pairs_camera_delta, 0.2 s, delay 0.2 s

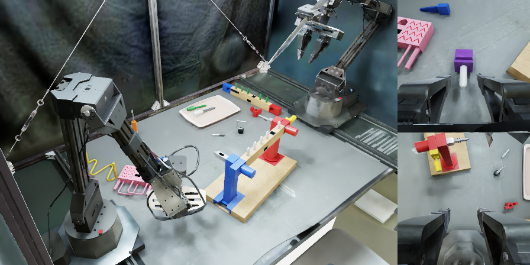R 337 -235 1061, -34 89 31, -62 -47 63, 31. L -61 189 968, -2 10 100, 100 -1 2, 36. Camera 755, 0 -80 -60

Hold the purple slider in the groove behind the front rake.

R: position x=-2 y=+1 z=+1 rotation rx=+0.5 ry=+0.4 rz=-0.1 | L: rotation rx=+0.0 ry=+0.1 rz=+0.0 grip=-36
